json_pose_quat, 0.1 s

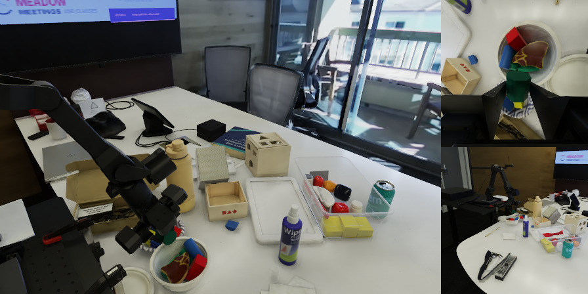R 361 -28 123, 32 -8 -94, -94 -10 -31, 36. Camera 126 -509 638, 59 66 -46, 74 -67 -1
{"arm": {"position": [0.361, -0.028, 0.123], "rotation": [0.080, -0.728, 0.664, -0.149], "gripper": 0.036}}

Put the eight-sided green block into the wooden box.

{"arm": {"position": [0.364, -0.027, 0.123], "rotation": [0.080, -0.728, 0.663, -0.152], "gripper": 0.031}}
